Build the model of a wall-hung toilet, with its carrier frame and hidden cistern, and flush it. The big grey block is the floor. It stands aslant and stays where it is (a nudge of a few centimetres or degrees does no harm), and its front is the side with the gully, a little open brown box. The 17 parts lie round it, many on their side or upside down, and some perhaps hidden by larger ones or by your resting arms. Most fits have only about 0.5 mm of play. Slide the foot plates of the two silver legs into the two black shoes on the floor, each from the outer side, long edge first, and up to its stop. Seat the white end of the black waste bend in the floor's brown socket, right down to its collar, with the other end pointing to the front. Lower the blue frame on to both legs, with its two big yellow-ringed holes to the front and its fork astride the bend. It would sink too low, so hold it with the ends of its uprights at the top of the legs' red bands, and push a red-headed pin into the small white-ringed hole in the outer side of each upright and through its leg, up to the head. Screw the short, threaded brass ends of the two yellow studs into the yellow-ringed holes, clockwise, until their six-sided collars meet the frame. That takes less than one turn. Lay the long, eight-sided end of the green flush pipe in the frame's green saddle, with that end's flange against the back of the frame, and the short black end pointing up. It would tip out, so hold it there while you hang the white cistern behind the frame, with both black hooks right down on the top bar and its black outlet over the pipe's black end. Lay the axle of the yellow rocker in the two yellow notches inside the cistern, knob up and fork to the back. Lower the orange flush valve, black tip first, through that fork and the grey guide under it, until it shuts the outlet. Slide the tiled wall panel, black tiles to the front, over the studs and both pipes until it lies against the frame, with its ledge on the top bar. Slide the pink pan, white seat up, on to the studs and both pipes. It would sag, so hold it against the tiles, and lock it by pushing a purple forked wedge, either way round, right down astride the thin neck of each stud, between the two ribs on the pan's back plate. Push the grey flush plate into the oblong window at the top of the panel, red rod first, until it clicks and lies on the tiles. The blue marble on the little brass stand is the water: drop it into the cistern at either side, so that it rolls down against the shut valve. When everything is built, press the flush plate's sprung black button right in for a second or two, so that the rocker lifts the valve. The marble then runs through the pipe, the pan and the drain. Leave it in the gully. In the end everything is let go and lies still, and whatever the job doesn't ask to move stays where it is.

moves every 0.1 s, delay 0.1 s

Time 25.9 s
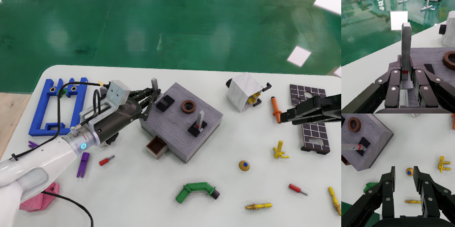C560 R565608306464589527592538497029e613517230 L486635347564527572575500434011e418580226

L503502498
L501504497
L500505496
L503502496
L504502494
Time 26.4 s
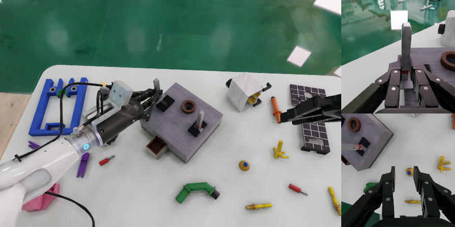C560 R565608306464589527592538497029e613517230 L487635347563528572575500434011e418581225

L505502493
L504503494
L505502495
L505502495
L505502495
